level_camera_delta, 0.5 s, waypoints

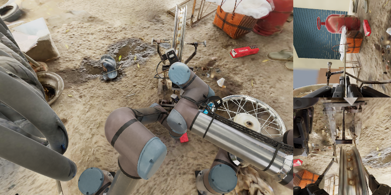R 160 694 622, 14 68 72, -99 4 15, 87. L 260 754 588, 37 5 93, 2 100 -6, 5. Camera 1092, 0 85 53, 100 0 0

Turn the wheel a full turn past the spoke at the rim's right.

R503507497498501500499 L500500500500500500495
